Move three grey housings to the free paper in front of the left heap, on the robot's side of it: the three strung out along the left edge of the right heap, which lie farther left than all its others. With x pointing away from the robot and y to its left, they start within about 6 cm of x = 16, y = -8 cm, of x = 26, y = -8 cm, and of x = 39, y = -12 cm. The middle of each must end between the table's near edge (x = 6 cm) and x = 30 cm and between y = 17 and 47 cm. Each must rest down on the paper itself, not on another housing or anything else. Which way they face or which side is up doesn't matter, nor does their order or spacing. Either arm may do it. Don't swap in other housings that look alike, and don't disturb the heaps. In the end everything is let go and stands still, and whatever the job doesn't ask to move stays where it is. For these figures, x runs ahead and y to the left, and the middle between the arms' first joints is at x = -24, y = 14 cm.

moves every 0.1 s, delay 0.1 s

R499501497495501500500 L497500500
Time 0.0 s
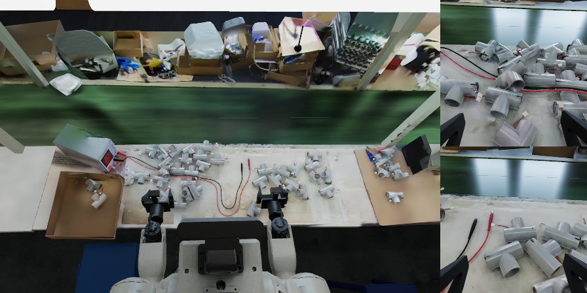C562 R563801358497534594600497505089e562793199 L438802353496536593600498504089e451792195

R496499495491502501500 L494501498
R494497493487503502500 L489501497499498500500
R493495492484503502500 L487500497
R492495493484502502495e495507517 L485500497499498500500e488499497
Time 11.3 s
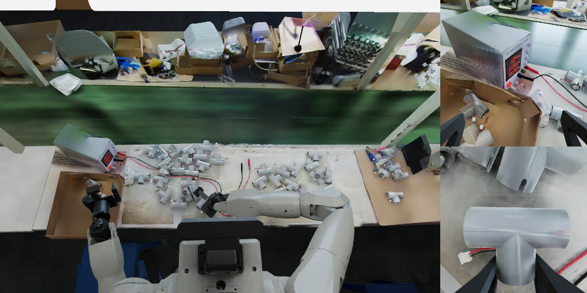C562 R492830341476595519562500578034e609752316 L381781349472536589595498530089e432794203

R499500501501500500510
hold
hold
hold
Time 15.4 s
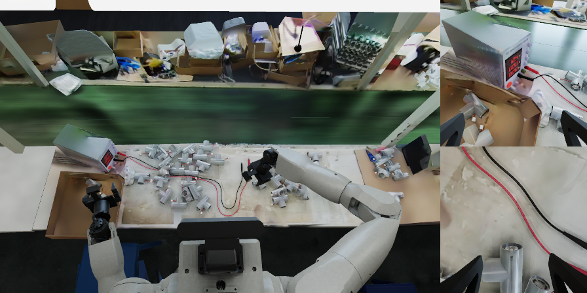C562 R548815369474595484449500586062e636728307 L381781349472536589595498530089e432794203

R503501502e500512494
R502502500
R503507494
R503503497
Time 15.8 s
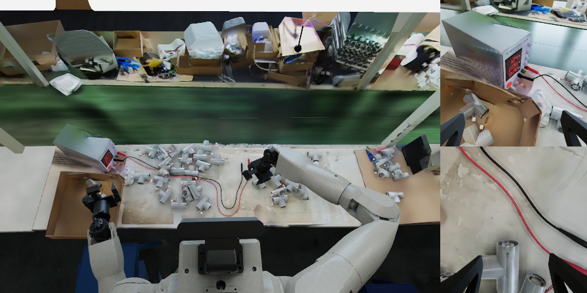C562 R548815370473595485449499586062e636731306 L381781349472536589595498530089e432794203

R502499500
R501499501
hold
hold
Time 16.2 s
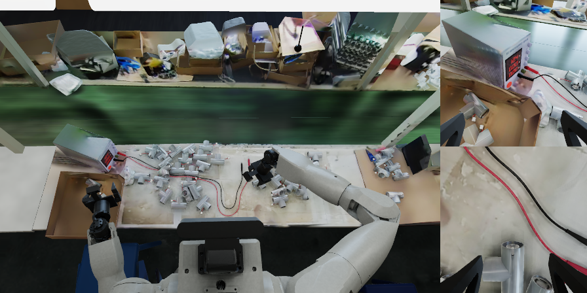C562 R549815370473595485450500586062e636731305 L381781349472536589595498530089e432794203

hold
R499507499500501500491
R497514497500501500491
R496524495500502500495
R495531493499503500500
R494530493e492521497
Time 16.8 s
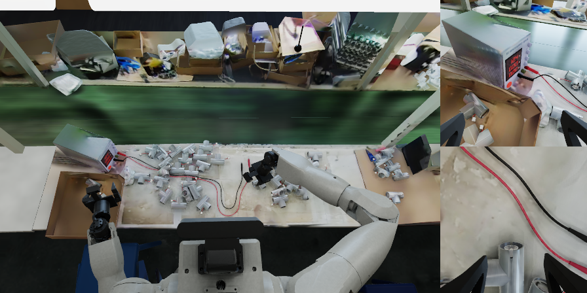C562 R549822370473595487452499588053e635734304 L381781349472536589595498530089e432794203

R496524495e493519496
R499518496
R502516497
R503509502
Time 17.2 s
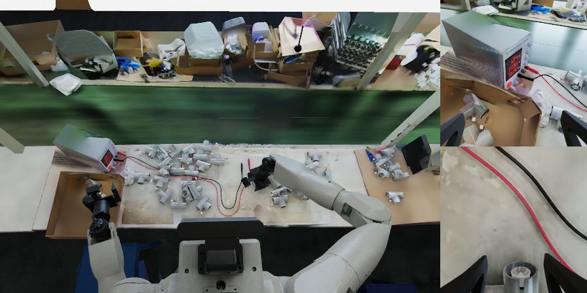C562 R549831368473595485453501588053e634739303 L381781349472536589595498530089e432794203

R503505504
R502502503500500500493
R501501502500500500493
R499500501500500501467
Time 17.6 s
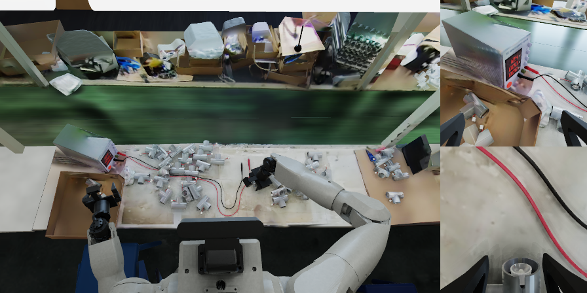C562 R551832369473595485453501588046e633739303 L381781349472536589595498530089e432794203

R499500500500500501471
R499501500500500500484
R499500500500500500485
R499500500500500500485
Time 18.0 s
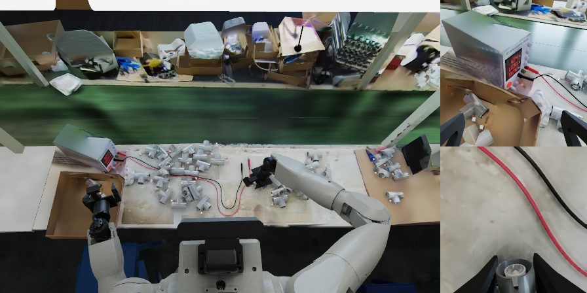C562 R551832369473595485453501588033e633739304 L381781349472536589595498530089e432794203

R497489499
R496479499
R494472499
R493470501
R497482501
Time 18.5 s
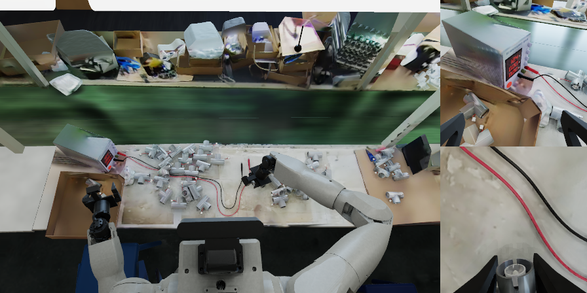C562 R548823369473595485452500588033e634737304 L381781349472536589595498530089e432794203

R499493500e501502497
Re500504497
R500502497
R501504496
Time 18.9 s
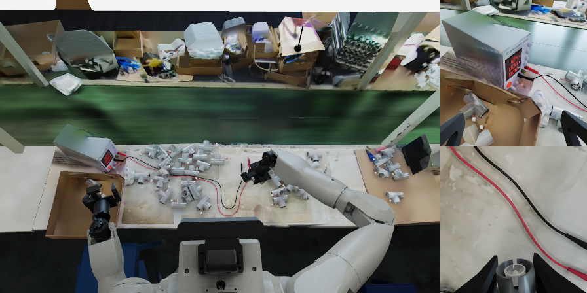C562 R547820370472595486452499588033e635737304 L381781349472536589595498530089e432794203

R502503498
hold
hold
hold
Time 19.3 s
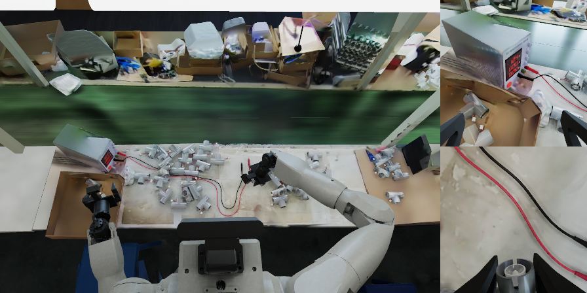C562 R547821369473595486452500588033e635737303 L381781349472536589595498530089e432794203

R492498497500505500490
R485497494500509500490
R478497490500513501490
R476498488500517501490
R477498488499519501490
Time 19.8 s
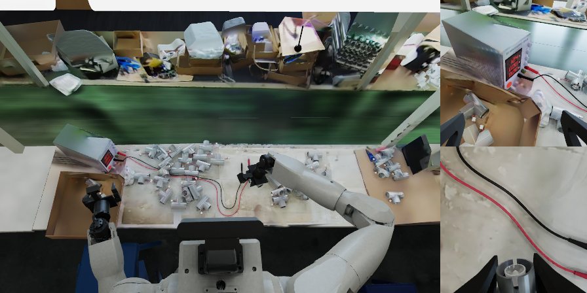C562 R541819367471595493471499596033e635739302 L381781349472536589595498530089e432794203

R479498488499519501490
R480499489499519500490
R480499488499518500490
R480500487499518501490
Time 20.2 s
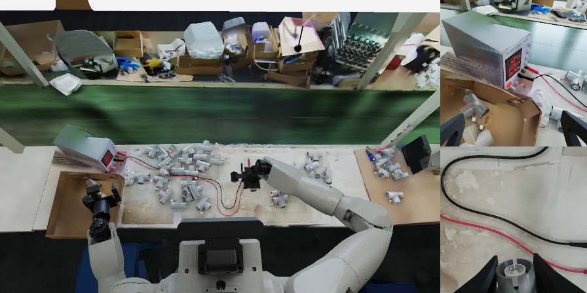C562 R535818365471596501500498600033e634743299 L381781349472536589595498530089e432794203

R478500487499518502490
R478501485498519501490
R477503484498519501490
R477497488499520499490
